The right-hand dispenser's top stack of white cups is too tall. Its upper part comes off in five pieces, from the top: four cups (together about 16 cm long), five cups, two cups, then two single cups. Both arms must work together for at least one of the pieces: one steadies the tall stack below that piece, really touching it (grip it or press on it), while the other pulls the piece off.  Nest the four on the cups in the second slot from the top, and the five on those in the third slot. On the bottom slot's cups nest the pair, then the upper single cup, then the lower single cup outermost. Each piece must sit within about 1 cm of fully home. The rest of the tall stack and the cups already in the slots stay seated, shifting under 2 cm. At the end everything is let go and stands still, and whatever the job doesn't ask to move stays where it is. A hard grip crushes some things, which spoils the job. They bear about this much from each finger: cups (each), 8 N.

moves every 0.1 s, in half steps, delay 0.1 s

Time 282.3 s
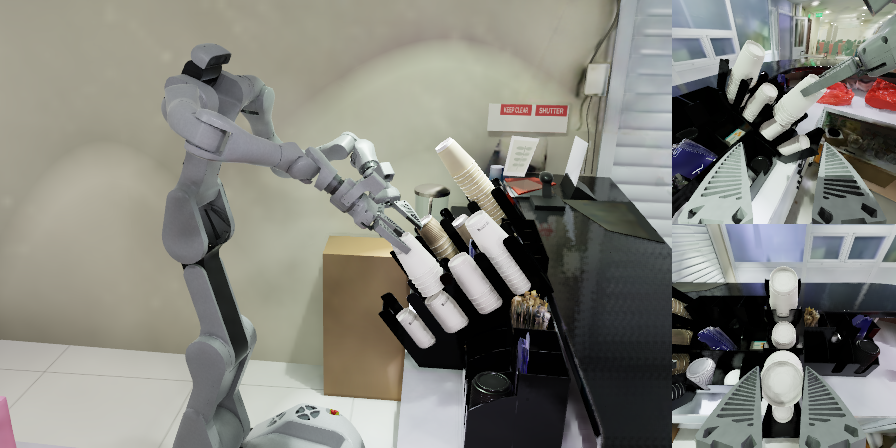C520 R551671668577563492489501401067e425593619 L551678714533550420407501462119e458646834 E500530

R517522500
R517524500
R517524500
R523532498
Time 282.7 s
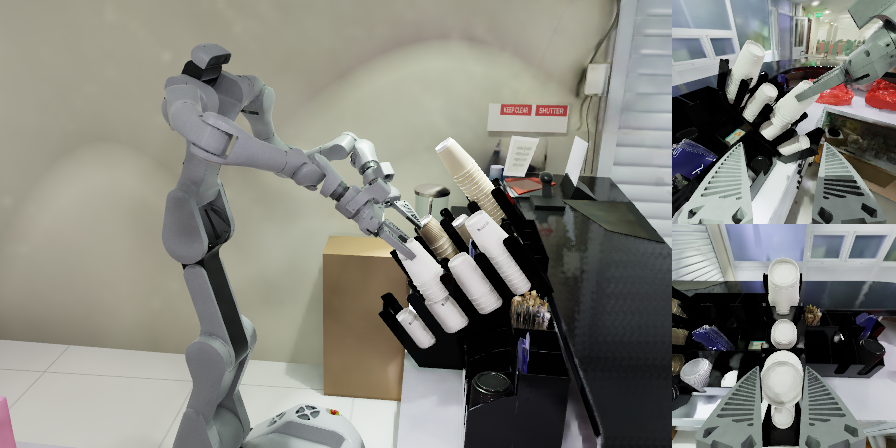C520 R555675668577563492489501401067e428595621 L551678714533550420407501462119e458646834 E500530

R526542496e522512513
R529546497
R532542499
R528544500501500497500
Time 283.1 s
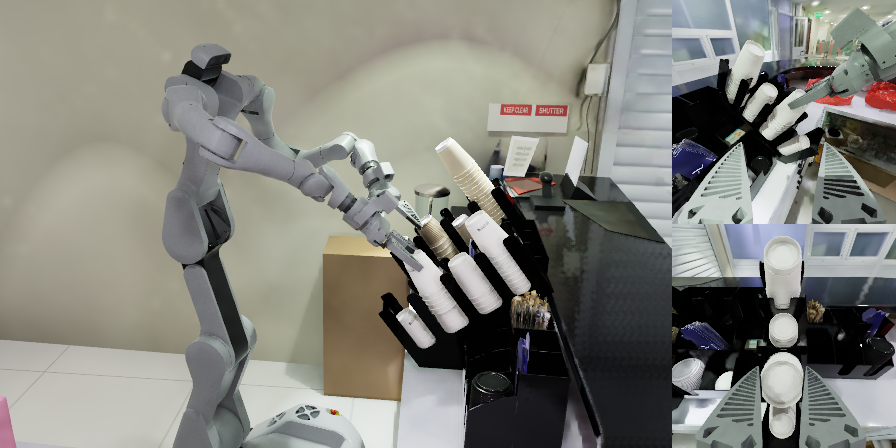C520 R560683667577563492489501401067e433598623 L551678714533550420407501462119e458646834 E500530

R526542501
R521540498
R519534499
R511518500499500498514
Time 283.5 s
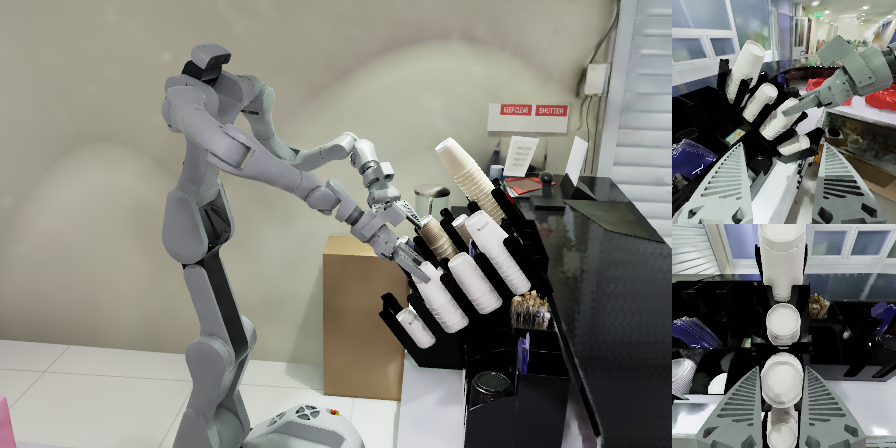C520 R565692667578562492489502401067e436603626 L551678714533550420407501462119e458646834 E500530

R503504503499500498507
hold
hold
hold
